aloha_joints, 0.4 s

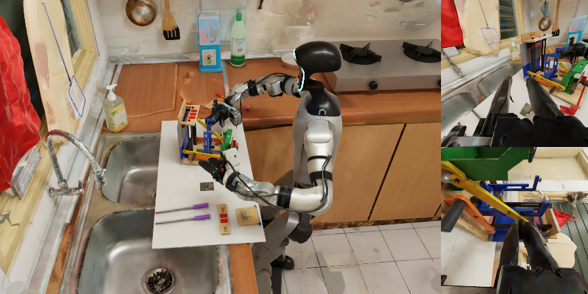R joints -59 -53 69 43 -31 -55 -31, 372 -70 101, 45 89 -1, 5 -2 100, 8. L joints 5 60 1 -11 -51 -3 -30, 323 186 141, 78 -62 -5, -62 -77 -18, 23. Camera 143 1033 919, 12 -76 -64, -99 -16 0
[0.087, 1.047, 0.019, -0.200, -0.896, -0.058, -0.522, 0.31, -1.034, -0.929, 1.205, 0.757, -0.536, -0.963, -0.547, 0.11]

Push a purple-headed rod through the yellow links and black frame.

[0.087, 1.047, 0.019, -0.200, -0.896, -0.058, -0.522, 0.32, -1.062, -0.892, 1.218, 0.854, -0.491, -1.033, -0.503, 0.00]
